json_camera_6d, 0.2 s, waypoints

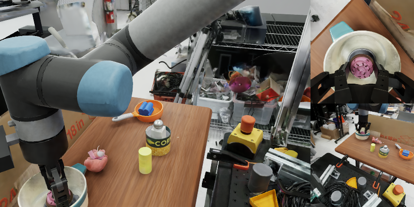R -190 175 526, 0 86 51, -53 -43 73, 46. Camera 461, 0 -86 -50
{"arm": {"position": [-0.190, 0.175, 0.526], "rotation": [-0.846, 0.271, -0.459, -0.533, -0.426, 0.731], "gripper": 0.046}}

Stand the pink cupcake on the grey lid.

{"arm": {"position": [-0.190, 0.175, 0.526], "rotation": [-0.846, 0.272, -0.458, -0.532, -0.426, 0.732], "gripper": 0.060}}
